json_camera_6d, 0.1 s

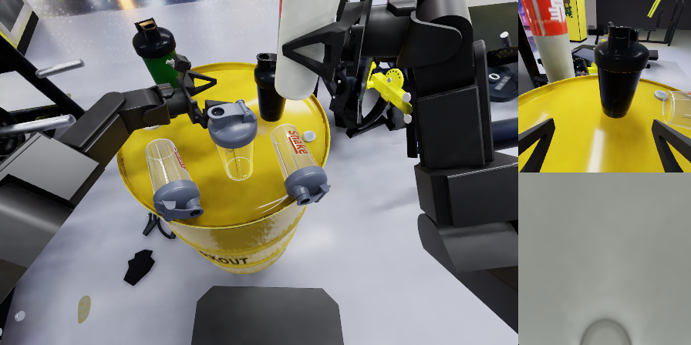R 56 -199 334, -92 -17 35, 33 -81 48, 72. L -96 -196 572, 86 -32 40, 48 75 -46, 99. Base. Camera 501, -1 -51 -86
{"right": {"position": [0.056, -0.199, 0.334], "rotation": [-0.203, -0.559, -0.804, 0.333, -0.811, 0.480], "gripper": 0.072}, "left": {"position": [-0.096, -0.196, 0.572], "rotation": [0.152, -0.587, -0.795, 0.484, 0.746, -0.458], "gripper": 0.099}, "base": [0.000, 0.000, 0.000]}

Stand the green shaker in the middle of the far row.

{"right": {"position": [0.056, -0.199, 0.334], "rotation": [-0.203, -0.559, -0.804, 0.334, -0.811, 0.479], "gripper": 0.067}, "left": {"position": [-0.150, -0.185, 0.564], "rotation": [0.135, -0.622, -0.771, 0.638, 0.650, -0.413], "gripper": 0.100}, "base": [0.000, 0.000, 0.001]}
